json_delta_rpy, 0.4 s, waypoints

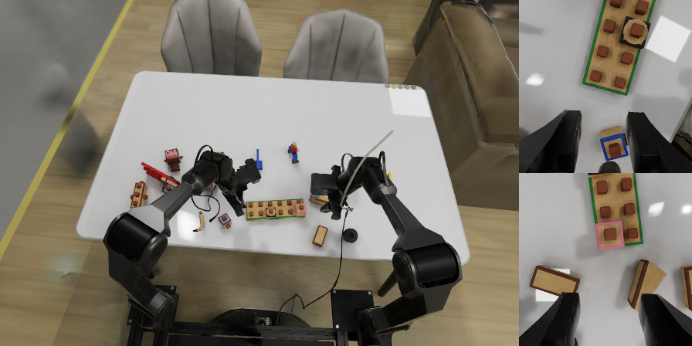R 310 -152 126, 5 26 -97, 100 -3 4, 41. L 305 98 114, 9 -22 -97, -94 -35 -1, 30. Camera -101 13 960, 51 4 -86, 7 -100 0

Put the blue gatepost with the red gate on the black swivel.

{"right": {"position": {"x": 0.1, "y": 0.2, "z": 0.0}, "rotation": {"roll": 0.0, "pitch": -0.1, "yaw": -0.1}, "grip": 0.44}, "left": {"position": {"x": -1.4, "y": 85.5, "z": 3.7}, "rotation": {"roll": 4.4, "pitch": 2.4, "yaw": 15.8}, "grip": 0.40}}
